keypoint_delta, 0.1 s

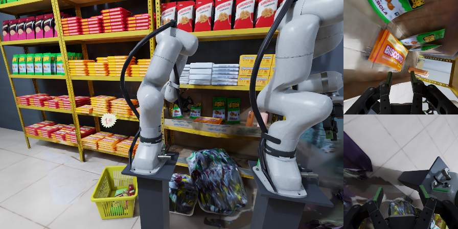R 777 350 705, -10 87 -49, -81 -36 -47, 82. L 179 346 1282, 82 53 22, 51 -85 14, 47. Camera 1032, 0 29 96, 100 1 0

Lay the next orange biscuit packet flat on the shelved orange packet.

R500500500496499498504502502 L501508498496509499499500499
